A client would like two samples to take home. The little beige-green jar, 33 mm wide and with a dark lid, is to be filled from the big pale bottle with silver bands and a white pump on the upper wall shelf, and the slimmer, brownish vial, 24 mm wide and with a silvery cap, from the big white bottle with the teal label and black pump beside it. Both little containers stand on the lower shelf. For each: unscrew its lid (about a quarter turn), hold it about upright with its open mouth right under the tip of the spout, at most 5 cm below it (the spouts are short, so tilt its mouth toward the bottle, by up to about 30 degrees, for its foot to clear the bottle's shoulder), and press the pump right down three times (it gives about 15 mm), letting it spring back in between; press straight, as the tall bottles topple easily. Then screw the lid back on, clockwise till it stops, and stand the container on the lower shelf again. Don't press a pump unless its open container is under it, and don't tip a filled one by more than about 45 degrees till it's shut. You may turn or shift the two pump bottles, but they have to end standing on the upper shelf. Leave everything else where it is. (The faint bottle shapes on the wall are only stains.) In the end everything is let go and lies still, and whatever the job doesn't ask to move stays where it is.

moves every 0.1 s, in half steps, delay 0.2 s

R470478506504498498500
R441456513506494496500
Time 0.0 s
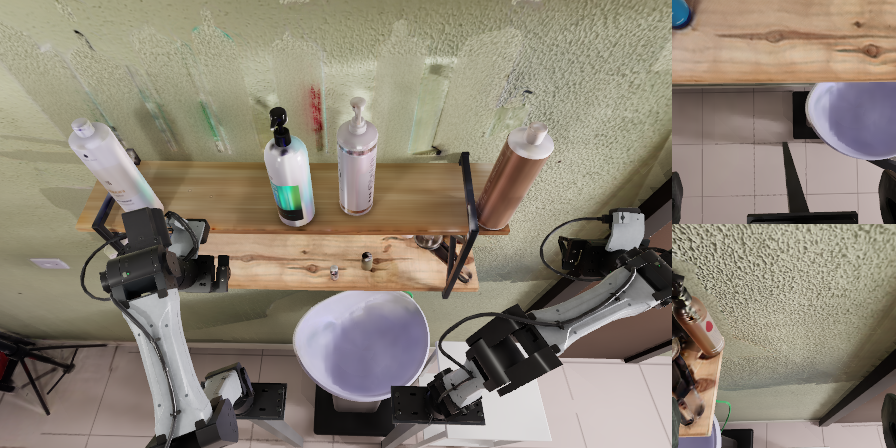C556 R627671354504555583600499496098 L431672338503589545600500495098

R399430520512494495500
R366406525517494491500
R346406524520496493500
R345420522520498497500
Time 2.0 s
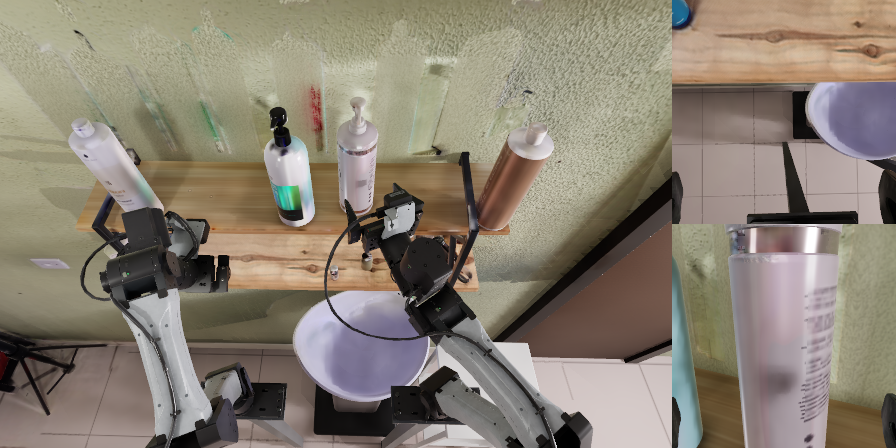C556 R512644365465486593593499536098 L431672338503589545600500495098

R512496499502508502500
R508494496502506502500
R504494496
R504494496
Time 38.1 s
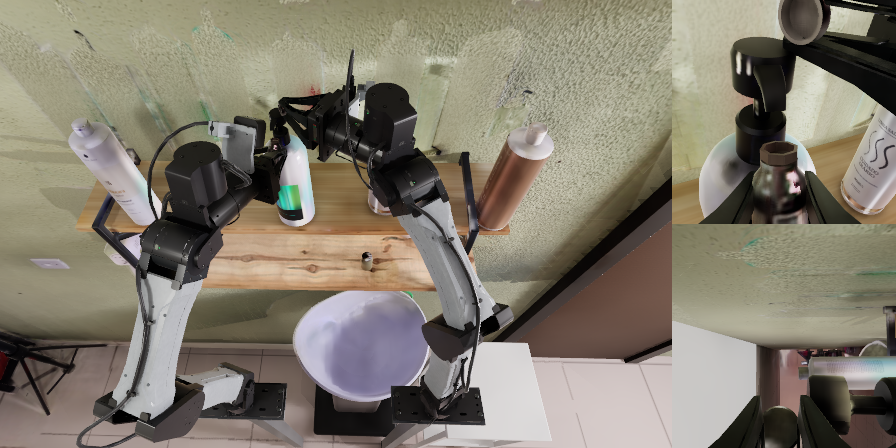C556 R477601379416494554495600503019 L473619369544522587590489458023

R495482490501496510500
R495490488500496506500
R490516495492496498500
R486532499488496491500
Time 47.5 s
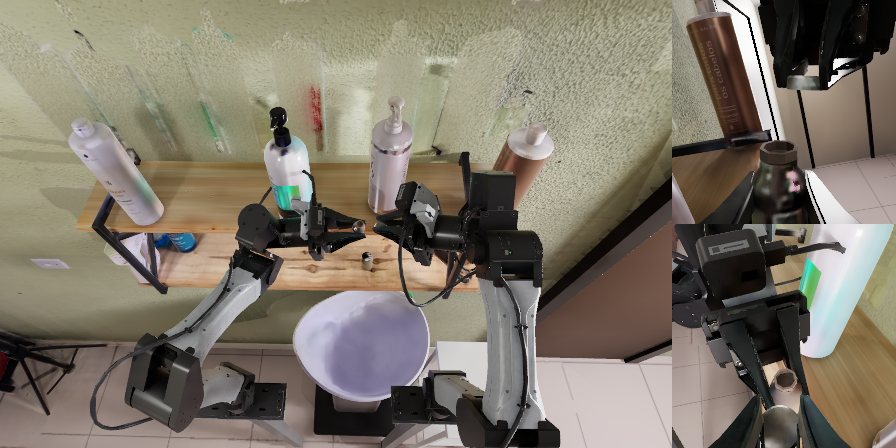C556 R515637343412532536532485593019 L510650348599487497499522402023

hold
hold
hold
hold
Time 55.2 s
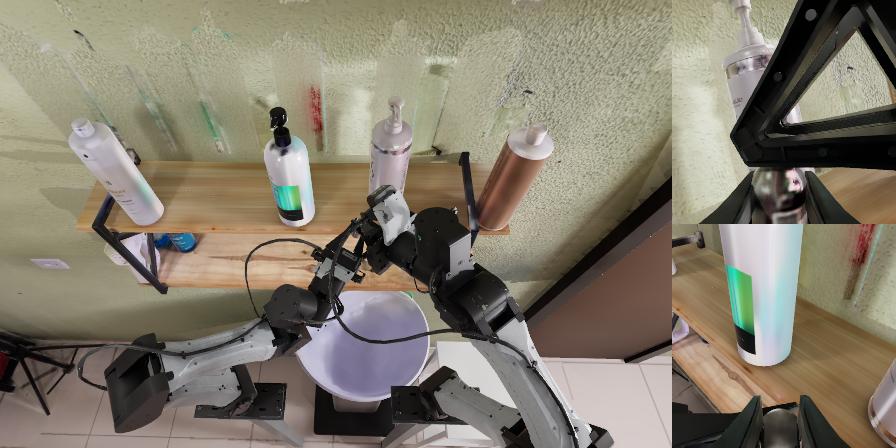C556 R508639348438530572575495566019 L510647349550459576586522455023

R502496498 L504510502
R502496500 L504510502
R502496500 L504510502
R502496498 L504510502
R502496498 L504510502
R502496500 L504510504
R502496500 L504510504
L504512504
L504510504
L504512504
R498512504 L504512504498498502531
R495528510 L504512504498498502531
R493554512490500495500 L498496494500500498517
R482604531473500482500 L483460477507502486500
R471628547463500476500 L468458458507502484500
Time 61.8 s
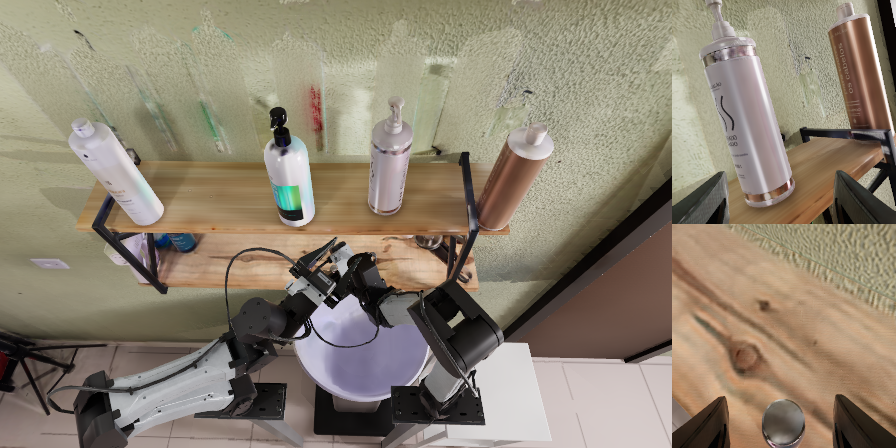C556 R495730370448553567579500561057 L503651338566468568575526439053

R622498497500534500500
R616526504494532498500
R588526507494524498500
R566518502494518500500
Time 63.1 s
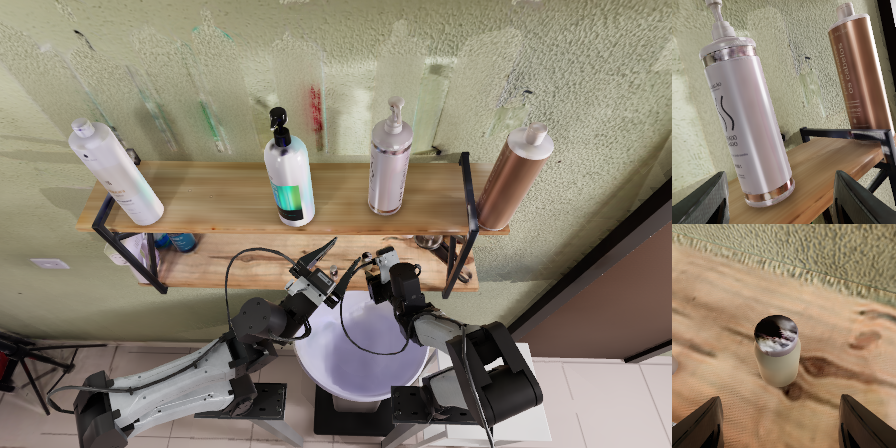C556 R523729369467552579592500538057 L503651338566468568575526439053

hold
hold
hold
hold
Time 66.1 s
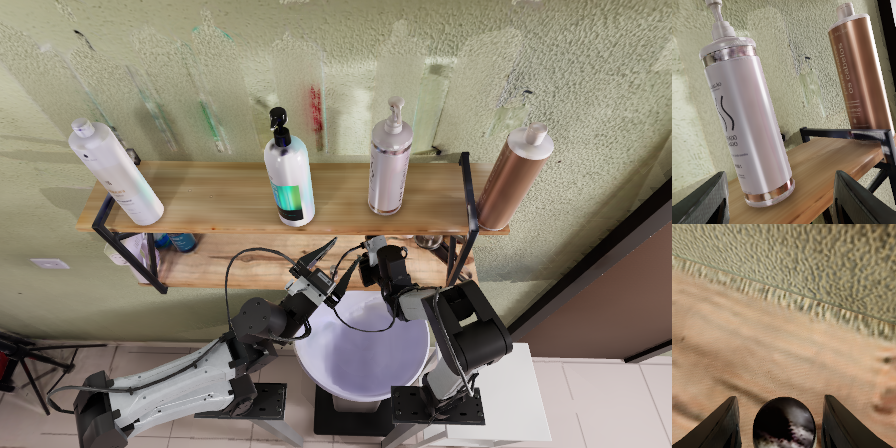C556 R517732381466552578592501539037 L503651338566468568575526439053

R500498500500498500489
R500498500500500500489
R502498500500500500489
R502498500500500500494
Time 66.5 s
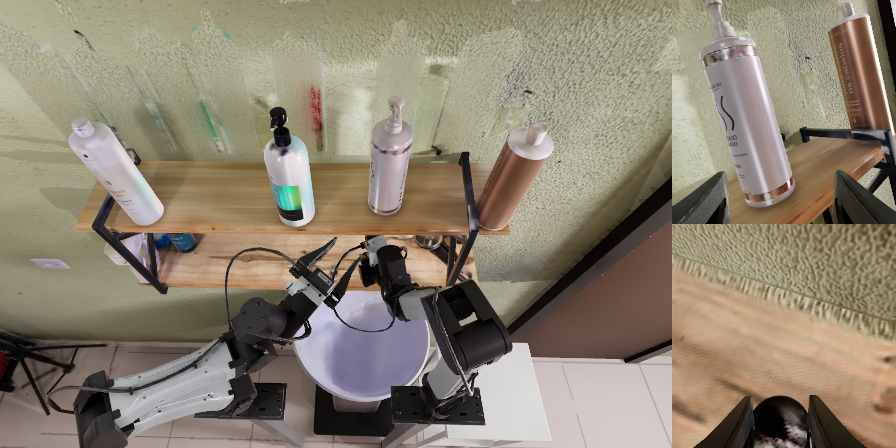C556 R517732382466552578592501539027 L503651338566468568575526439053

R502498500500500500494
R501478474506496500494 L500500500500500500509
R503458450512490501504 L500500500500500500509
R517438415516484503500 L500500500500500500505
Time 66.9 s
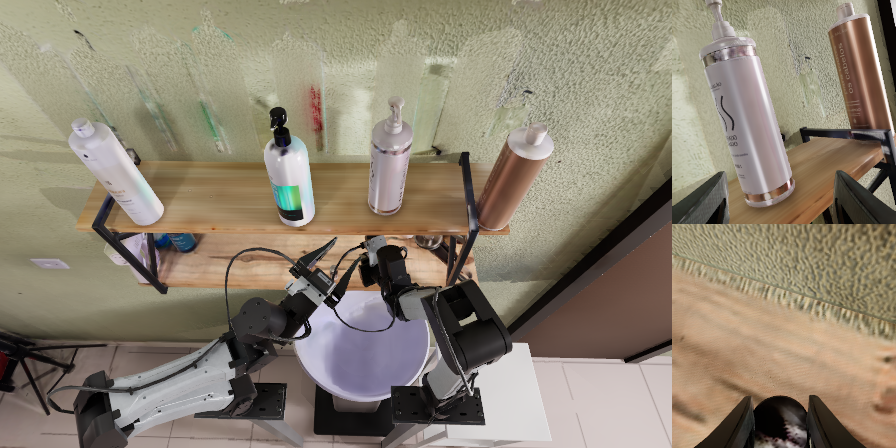C556 R517732381466552578592501539027 L503651338566468568575526439058

R522434391518480503500
R522426387516476505500
R520416395516474505500
R512394421516474507500
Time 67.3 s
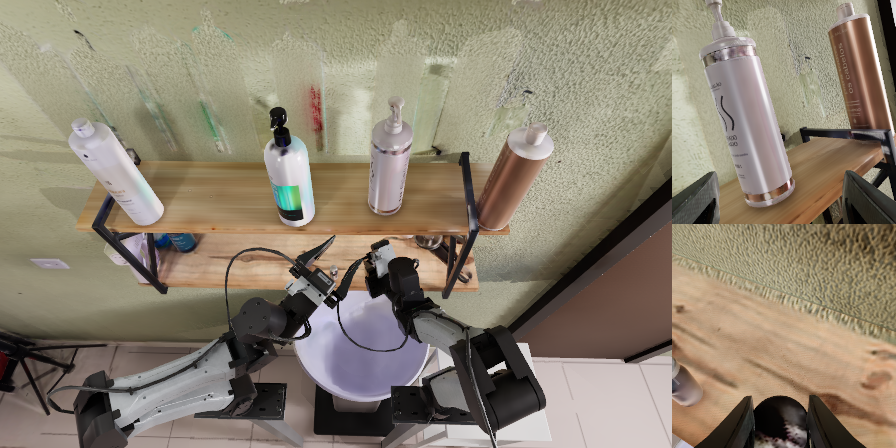C556 R520720366459545579588499547027 L503651338566468568575526439062

R501378440516476507500
R496356464516478507500
R495330478520482509500
R495330484518482507500
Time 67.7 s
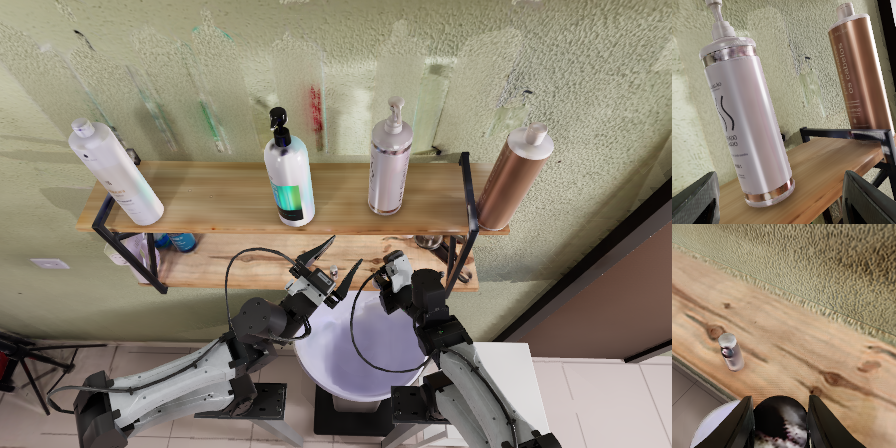C556 R522703355450542576583500555027 L503651338566468568575526439062

R495338486516484505500
R485338487516480503500
R475346489514478501500
R460362490512476501500
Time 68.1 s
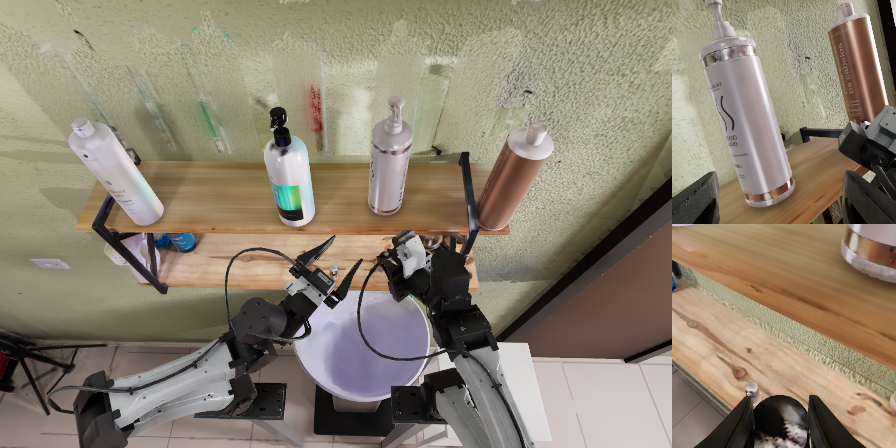C556 R522674352444535575579498561027 L503651338566468568575526439062

R451372487512476501500
R443394481512476501500
R443410477510478501500
R455436478508484500500
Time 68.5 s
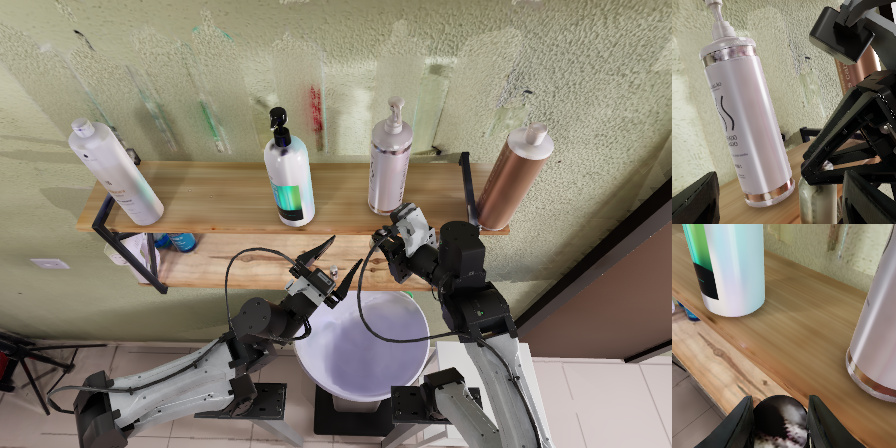C556 R516652350435530569572495570027 L503651338566468568575526439062

R467448484506490500500
R482472493
R494486500
hold
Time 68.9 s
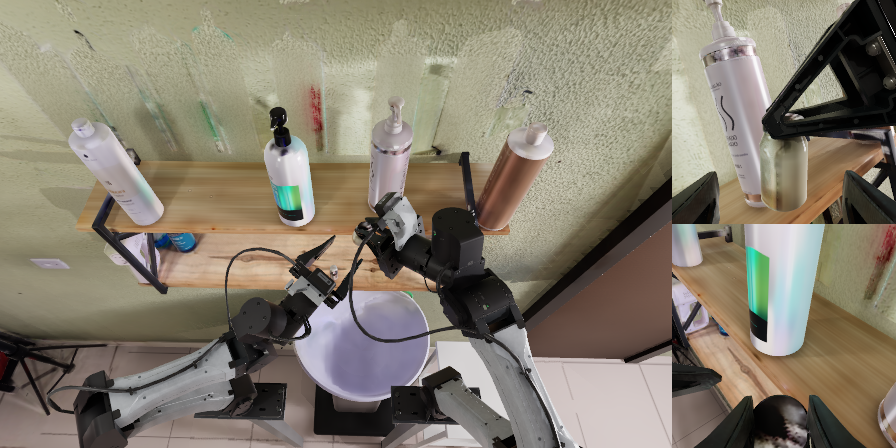C556 R509642346428528564564493576027 L503651338566468568575526439062

hold
hold
hold
hold
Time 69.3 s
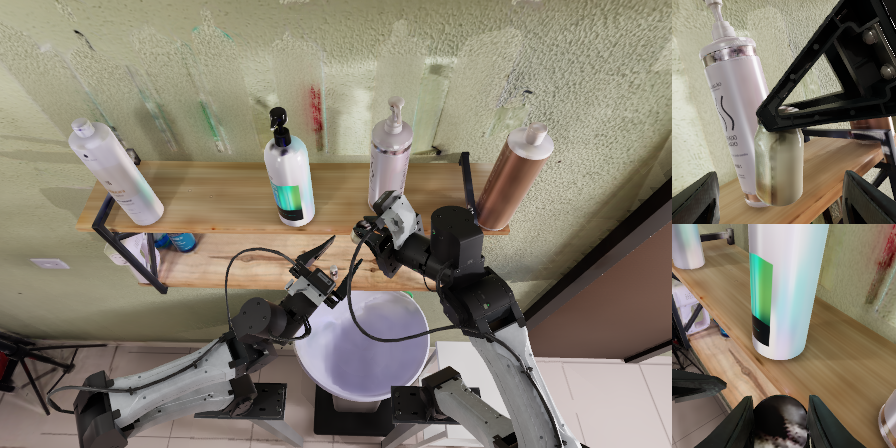C556 R509642347429528564565492576027 L503651338566468568575526439062

hold
hold
L509496511
L519490521502500498500
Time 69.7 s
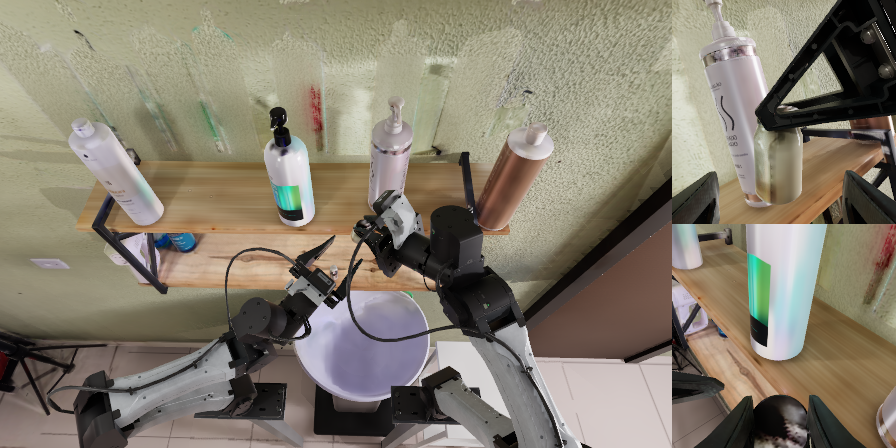C556 R509642347429528564565492575027 L503651338566468568575526439062

L526486531
L534488534504502498500
L536492530
L531488522502506498500
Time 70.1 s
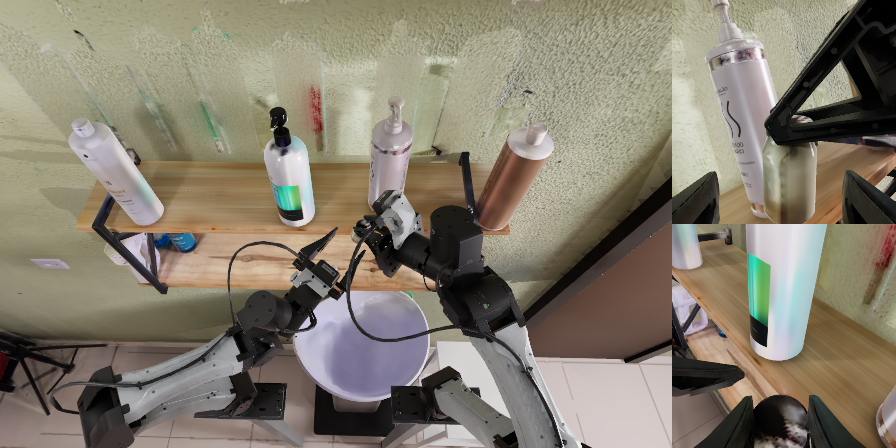C556 R509642347429528564565492575027 L506650344564468570577526442062

L523490515502506498494
L519490511502506496494
L514492505502506496491
L510494501500506498494
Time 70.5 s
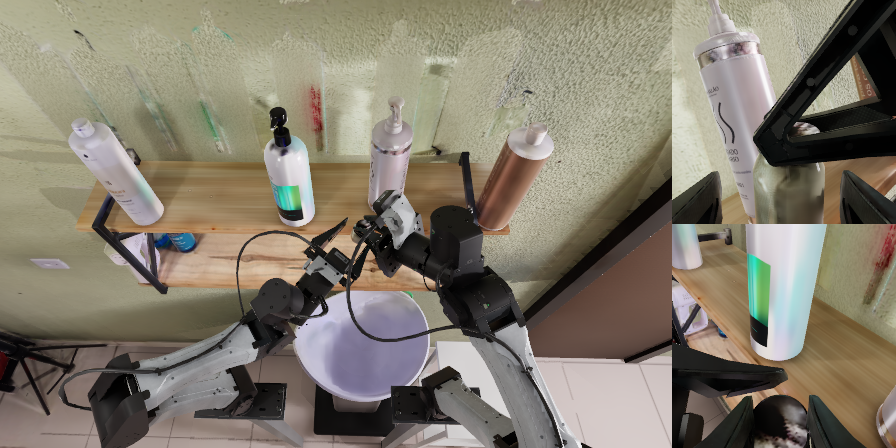C556 R509642347429528564565492575027 L509649348564467570577526442057

L506494496500506498500
L506494496500506498500
L506498496
L506498496
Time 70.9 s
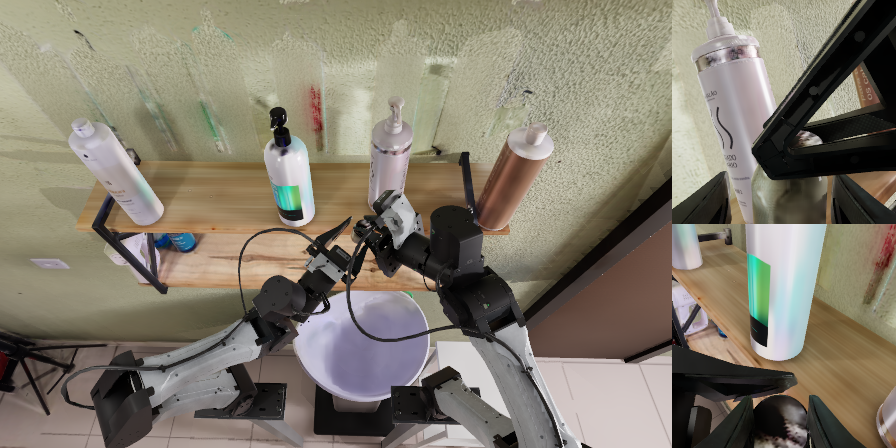C556 R509642347429528564565492575027 L509648348564467569577526441051

L504498498
hold
hold
hold
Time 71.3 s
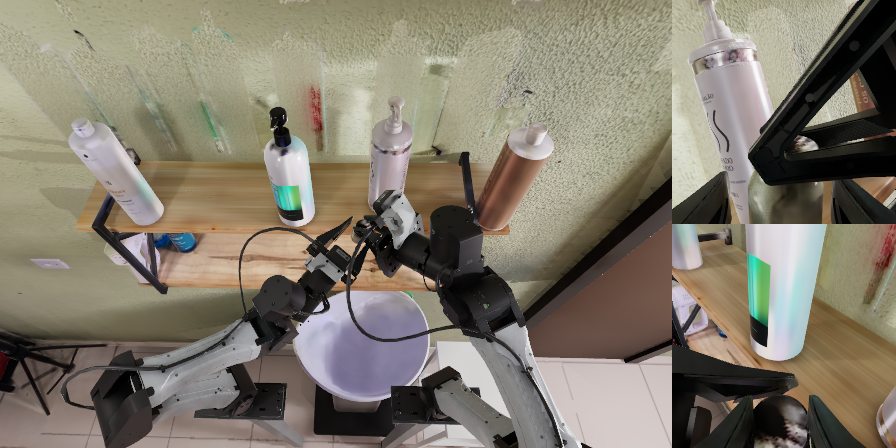C556 R509642347429528564565492575027 L510648348565466568576526440051

hold
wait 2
L500502500500498500494
L500500500500498500494
L500500500500498500489
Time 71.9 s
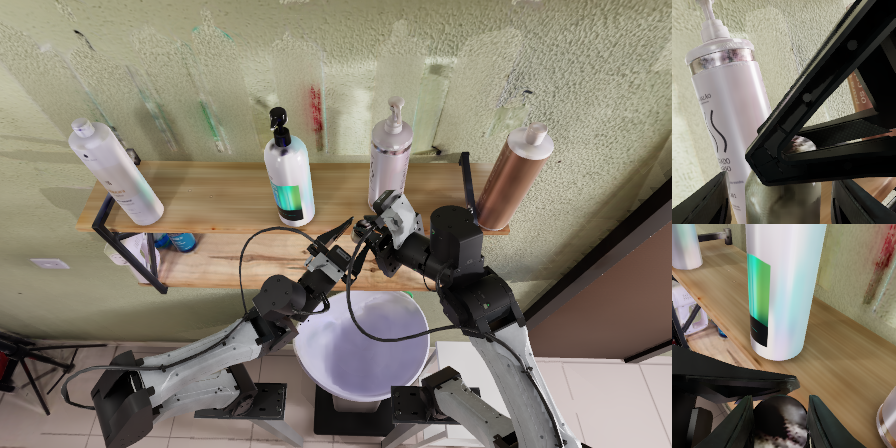C556 R509642347429528564565492575027 L510648348566466568575526440048

L500500500500498500489
L500500500500500500489
L500500498500500500489
L498498500500500500489
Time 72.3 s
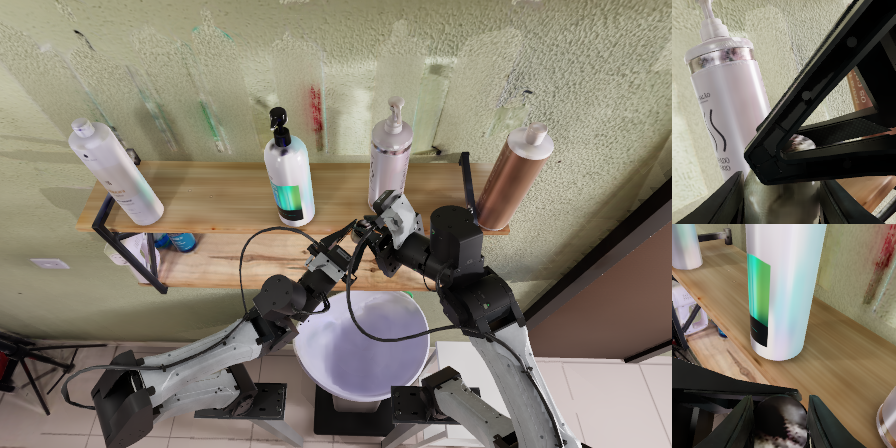C556 R509642347429528564565492575027 L510648348566467567575526439033

L498498500500498498489
L498498500500498498494
L498498500500498500494
R500502502502494498500 L498498502500508502494
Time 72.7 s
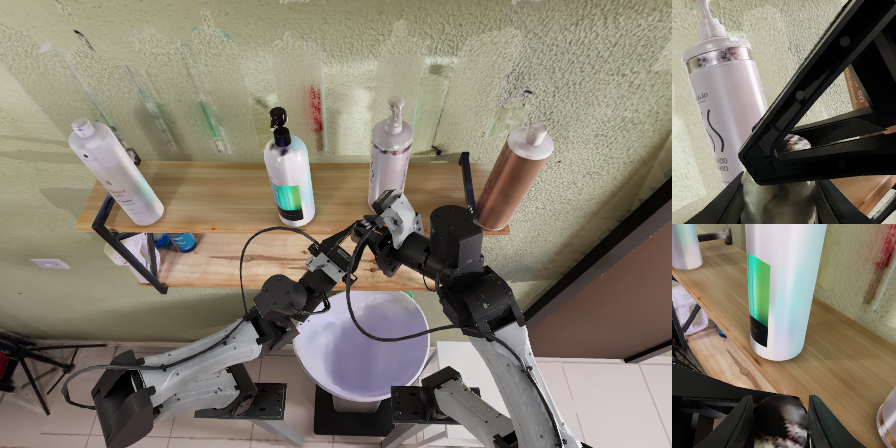C556 R509642347429528564565492575027 L511648347566467567575526439032

R502502502502488496500 L498500502498520504504
R500500500504476494500 L500498498496536508500
R498498494506466492500 L501496490495548510500
R497498490511460491500 L503492480495556510500
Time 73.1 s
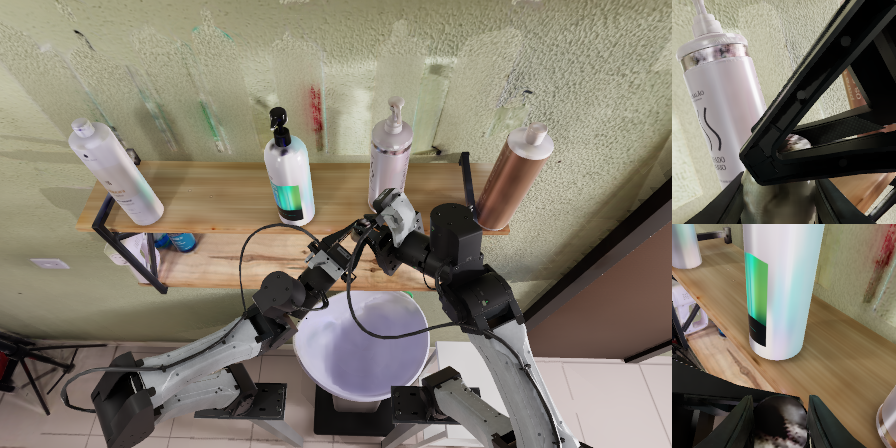C556 R509643349427530562563494577027 L511649349571470564571527434032

R497494484513456491500 L503488474498562508500
R497492482515456491500 L501488474496564508500
R499496486513456491500 L503492476493564510500
R499500490513458491500 L503496478491562512500
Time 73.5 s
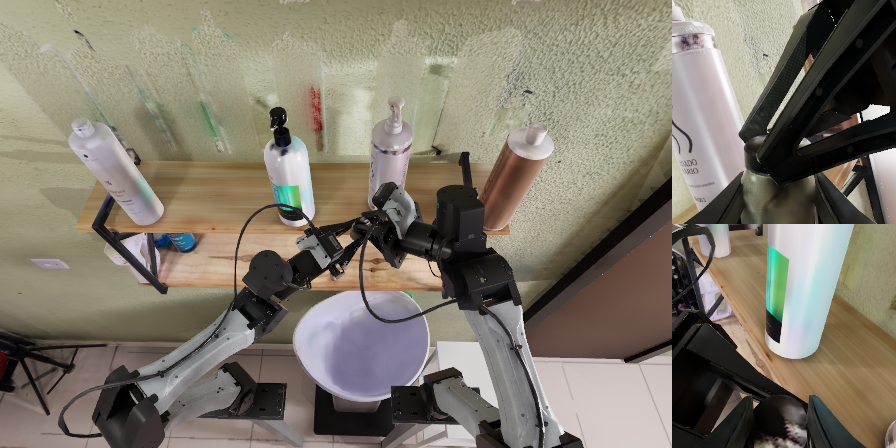C556 R508642348418532548547490588027 L511649349587476544549528417032

R499500490512458493500 L501496480491560512500
R499498490514460495500 L499496480493556512500
R499498490514462497500 L497494480493552510500
R497496490514466499500 L495494480494542508500
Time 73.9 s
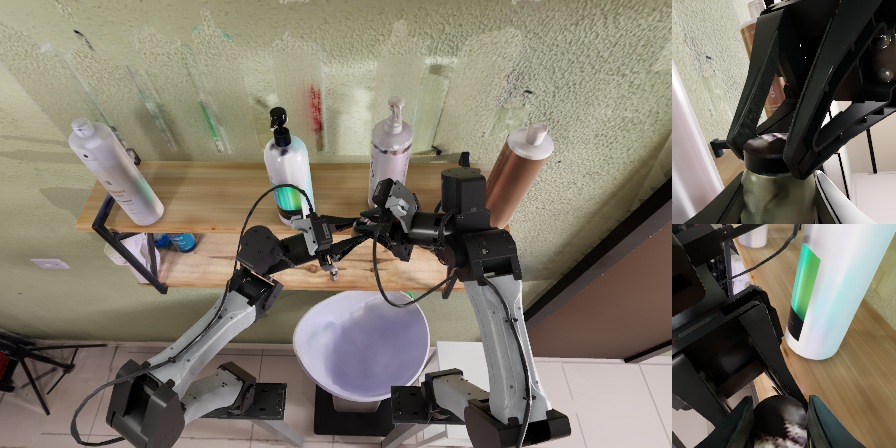C556 R508643348413536533530487594027 L511649348597483518521526406032

R498498494512472501500 L495494482494536508500
R498496494510480503500 L495494486496524506500
R500494496508488502500 L497494490498516504500
R502490496504492504500 L497496490500510502500
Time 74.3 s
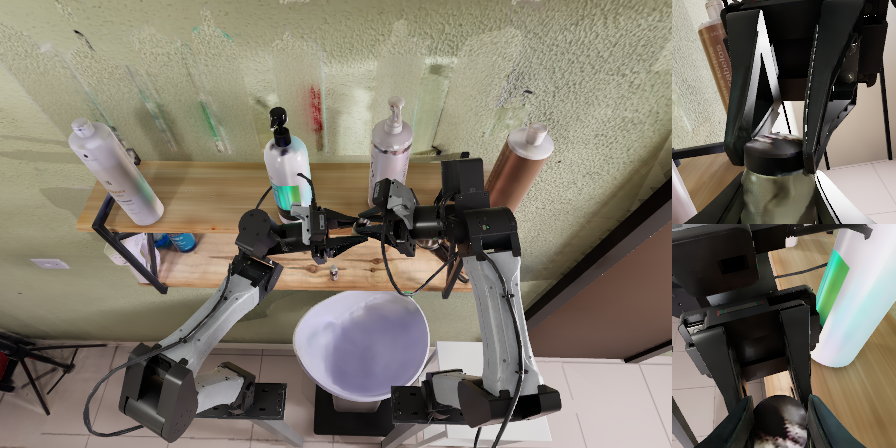C556 R508642347410537522517483597027 L511649347599487501504523403032

R504488498502494504500 L498498492500506502500
R504486498 L498502496
R506484498 L498502496
R506482498 L498504498
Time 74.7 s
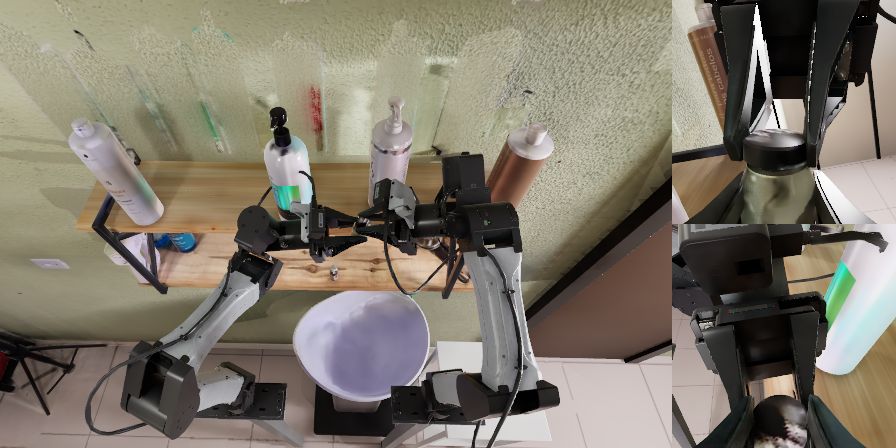C556 R508640346409537521515481597027 L511648346599487498502524403032

R506484500
R504490502
R504496502
R504502502
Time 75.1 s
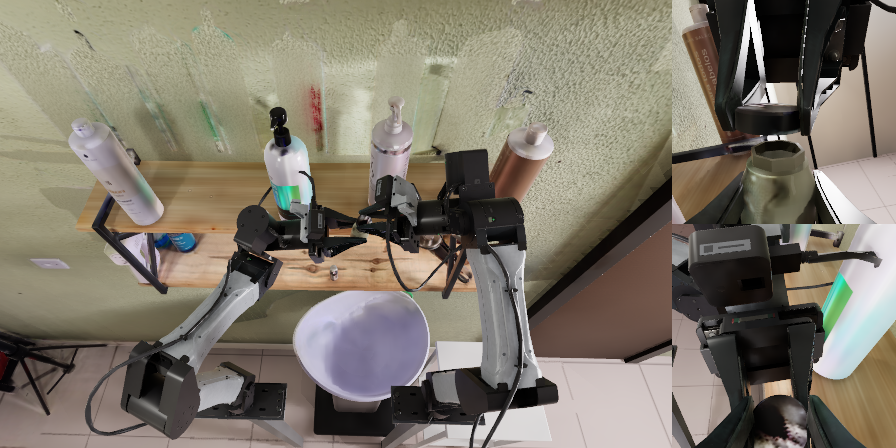C556 R508637345409536521514480597027 L511648346599487496499524403032

R504502502
R504502502
R504502502
hold
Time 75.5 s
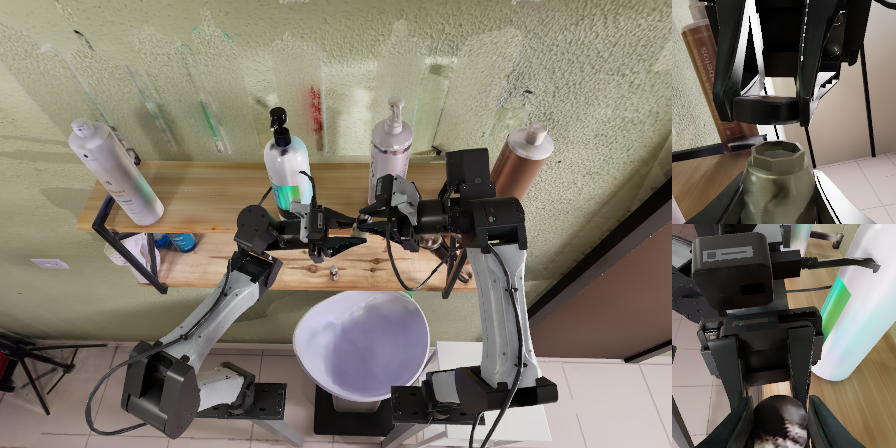C556 R508637345409536521514480597027 L511648346599487496499523403032

hold
hold
hold
hold
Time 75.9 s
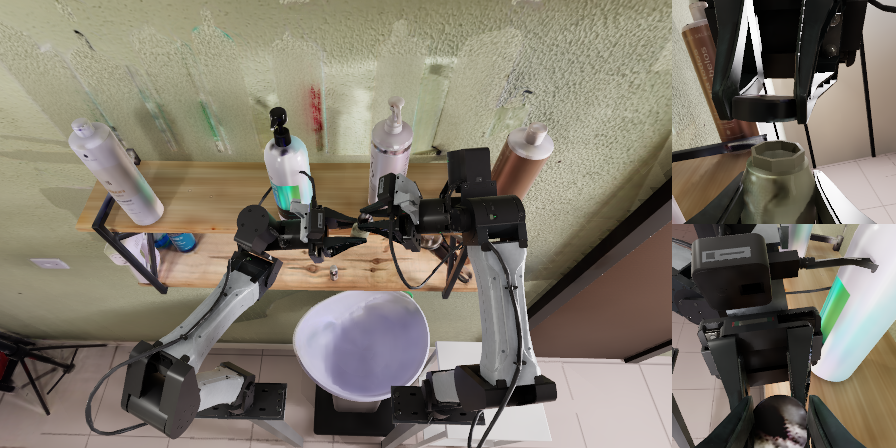C556 R508636345408535520514481597027 L511648346599487496499523403032

R500504502
R502492502486506507500
R504478502475512515500
R510458507460518528500
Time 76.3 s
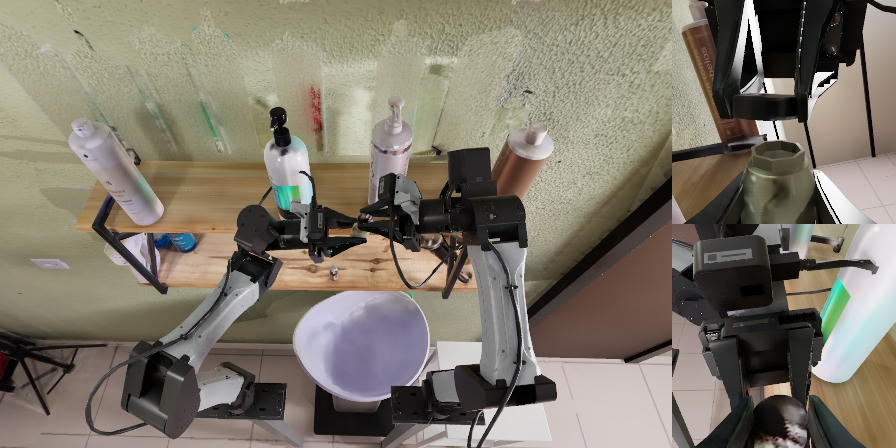C556 R508636345408535520514481597027 L511648346599487496499523403032

R512440509452522535500
R517424515444524543500 L513482513492488498500
R521412517437524545500 L527464523484476497500
R527408522433524546500 L538440536478458495500
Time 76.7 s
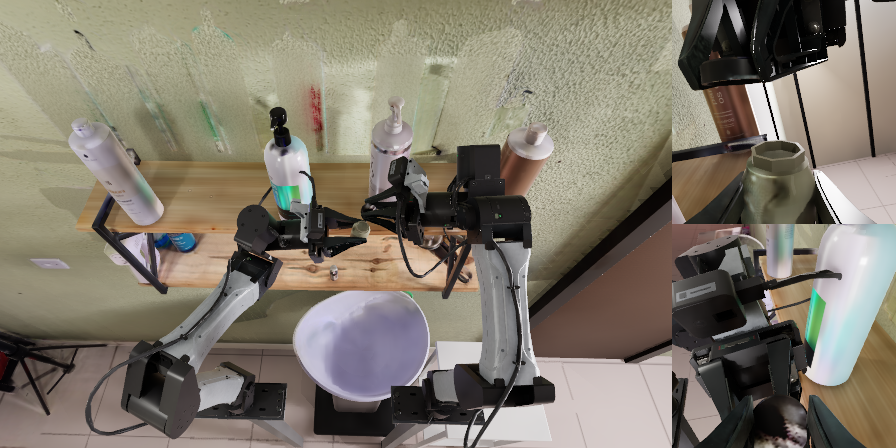C556 R512628350406523526528505596027 L511648348599489500502518402032

R532412530429522548500 L546422541478446495500
R536426532421522548500 L542410544482434497500
R538436530417520548500 L533404548484426497500
R541442524417520546500 L527410550482422499500
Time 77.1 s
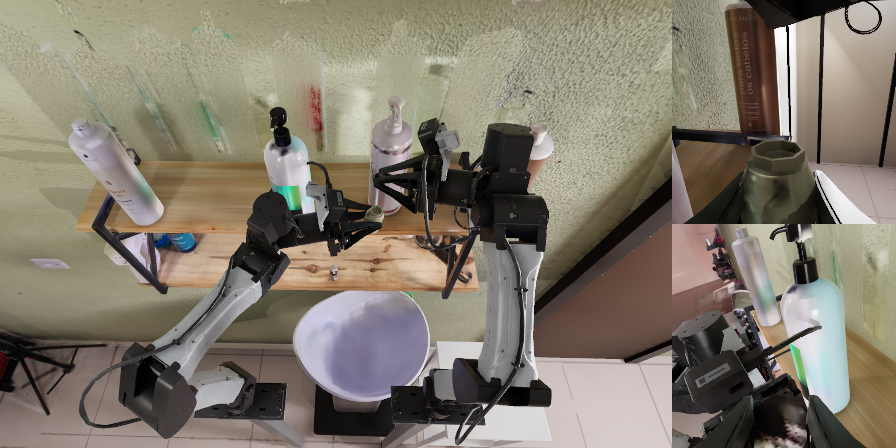C556 R517616356406511534535532588027 L519641352598494521521500402032

R545446522419520548500 L523422555478420501500
R547446525423518548500 L517438555476418503500
R549448527419516550500 L509444551474416503500
R544454538415514551500 L500450540476418499500
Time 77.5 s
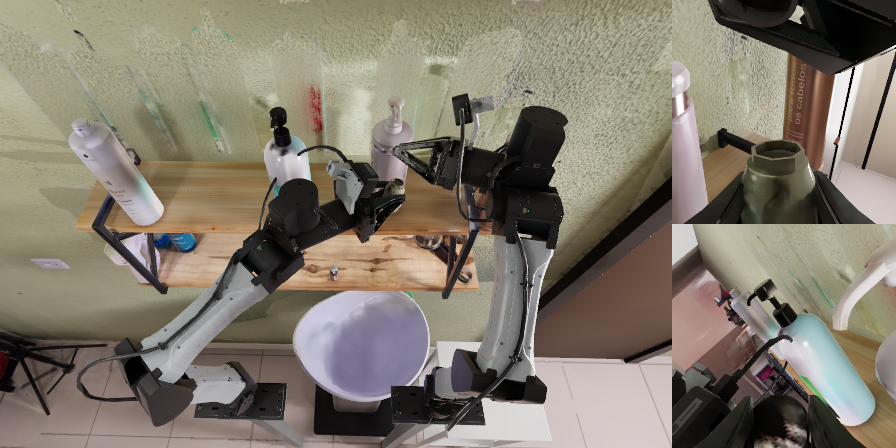C556 R525606361409502542533564570027 L526628357585504553553492416032

R541452550419512554500 L494452534480418497500
R523454555425510554500 L489464525484426495500
R509458557425508556500 L489472519486432493500
R493466556433506552500 L485482511490444491500
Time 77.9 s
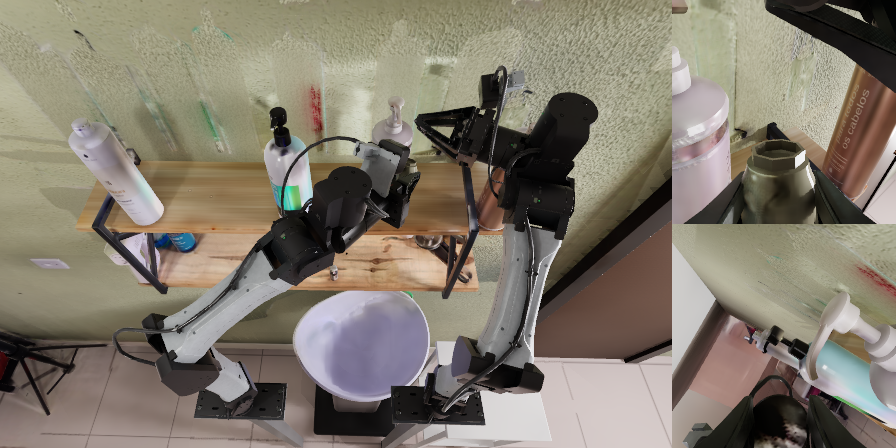C556 R532600369411497546518589541027 L530622361559517579581487442032

R485470557443508547500 L488486505497454490500
R479474547456508540500 L488490499498470492500
R482474539468508532500 L492494496500484496500
R489474523483508523500 L498496494500492496500
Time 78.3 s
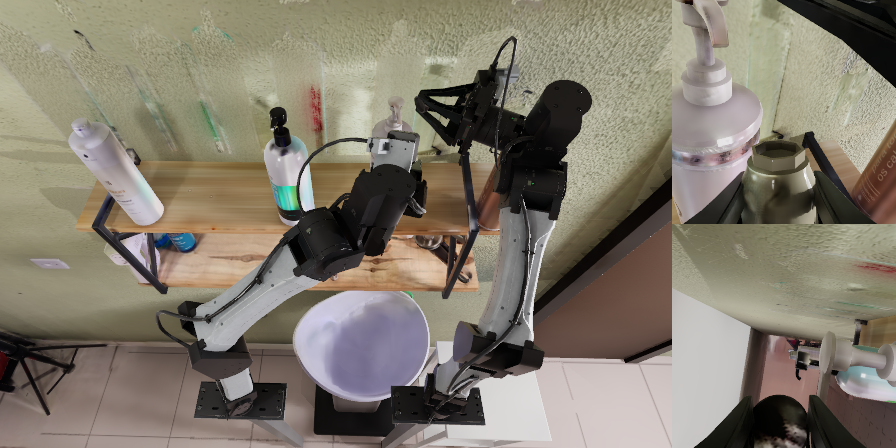C556 R531598377413493548498599511027 L529620363538519590592484464032

R493478514491508516500 L505500490
R496480508497508510500 L509502490
R494482506502508506500 L513506489
R494484504504506504500 L511506491
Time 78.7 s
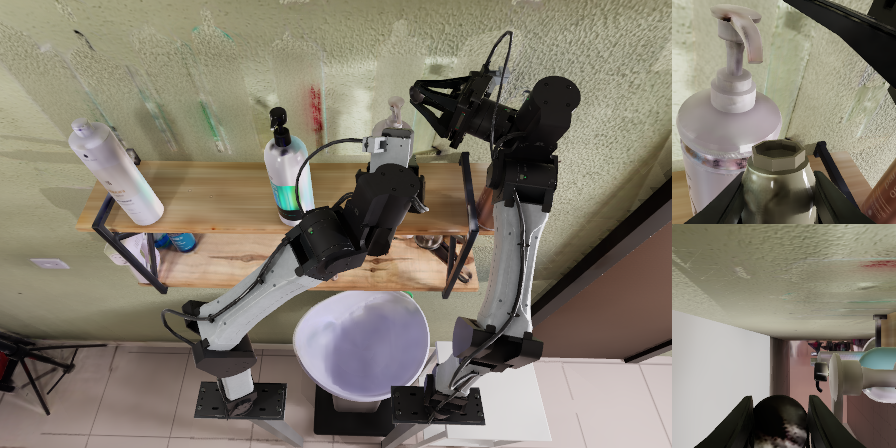C556 R530597379414491550490600502027 L527619363535518592593482469032

R494484504504506504500 L508506494
R496486502504506502500 L506506498
R498488500 L504506500
R498492498 L504506500
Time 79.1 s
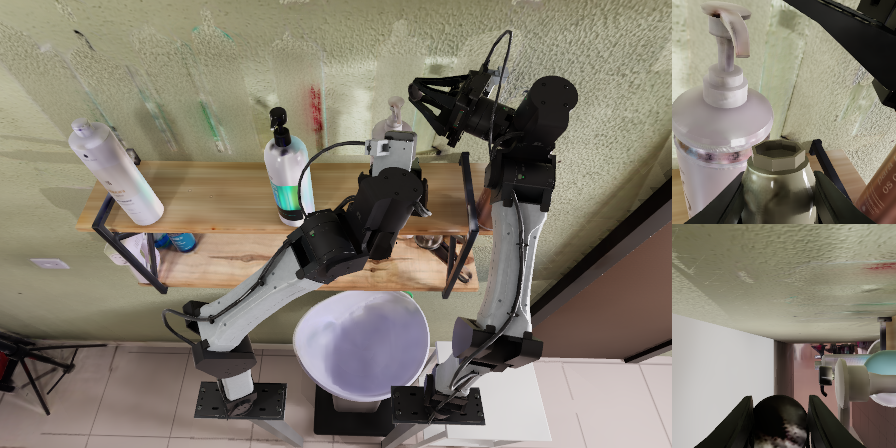C556 R529596380415489552489599502027 L528619362535518592593482468032

L504504500
L502504502
L502504502
hold
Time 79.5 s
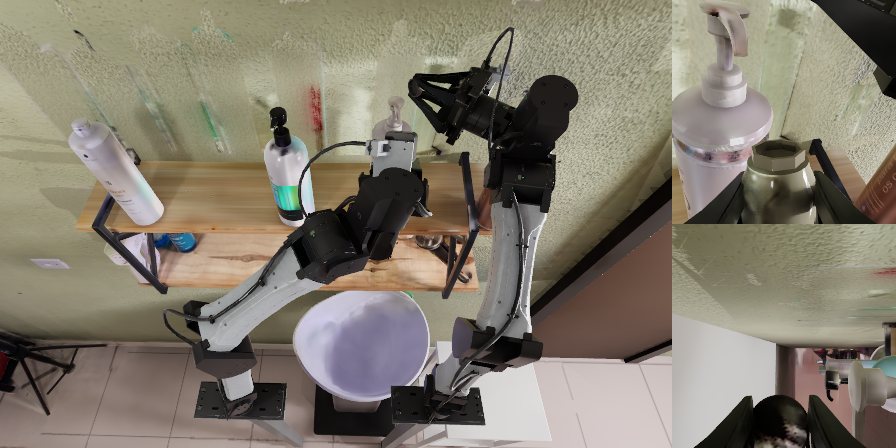C556 R529595380416488553489599504027 L528619362535518592593482468032

hold
hold
hold
hold
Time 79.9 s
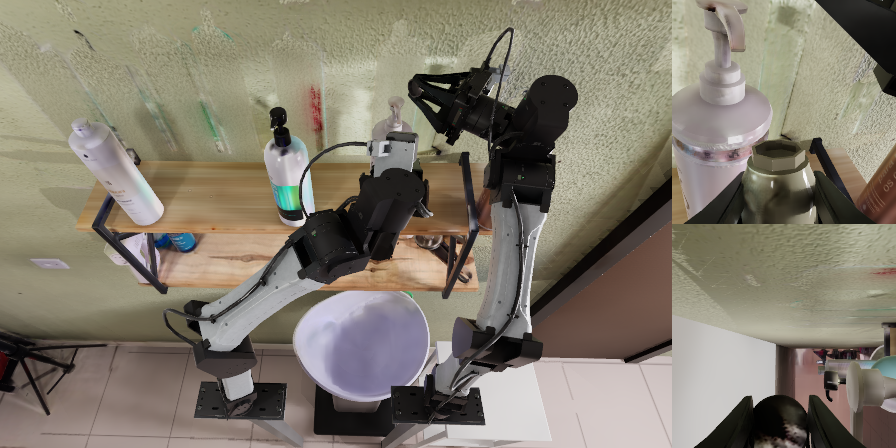C556 R529595380416489553489599504027 L528619362535518592593482468032

R494502502500498502500 L489496511
R488504503502498504500 L481494525500500502500
R486508507 L478492533
R487514509496500504500 L474488539502500504500
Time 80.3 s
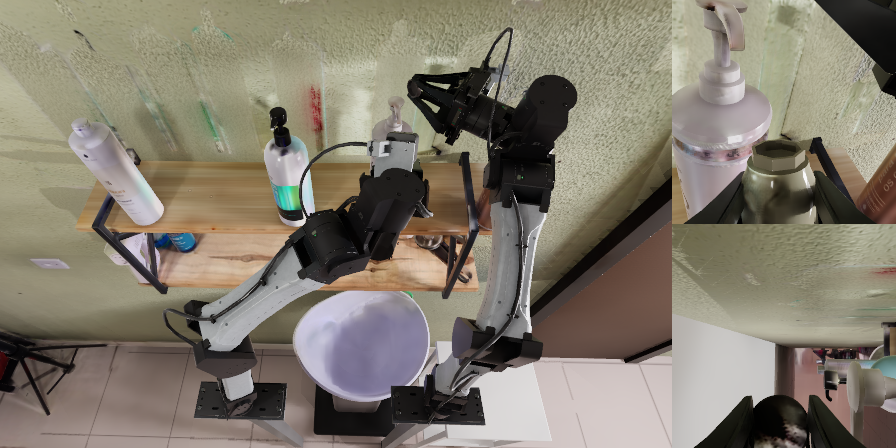C556 R528595380415488552489599506027 L528619362536519591593482467032

R490510505496502502500 L480488531
R490510503 L487486525
R496508502 L491486516
R500506500 L491484510
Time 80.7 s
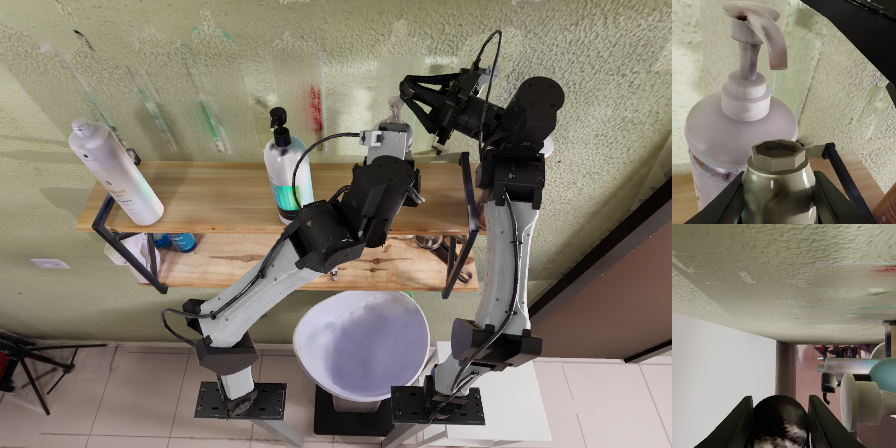C556 R526597382415488551488599504027 L525620368534520592594483469032

R502502496 L492484506
R502502496 L490482505
R500502496 L488484505
R500502496 L488484505
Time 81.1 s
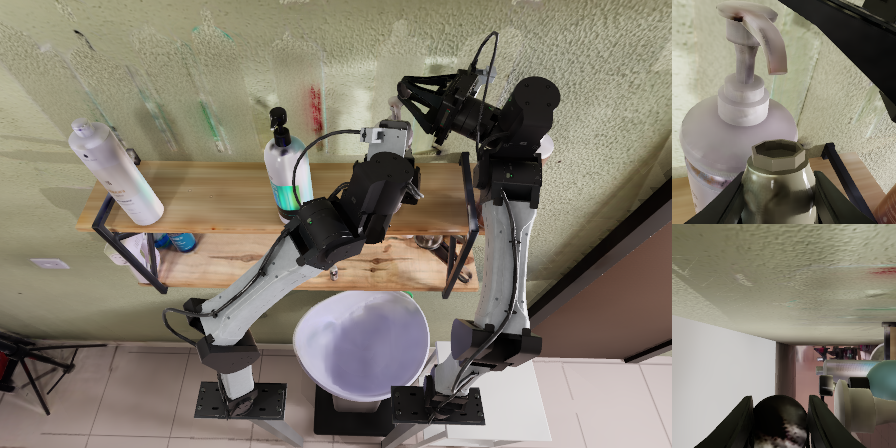C556 R526597382415488552488599504027 L526620369535520591593483468032

R500498494 L490488503
R500498496 L494492502
L496498500
hold
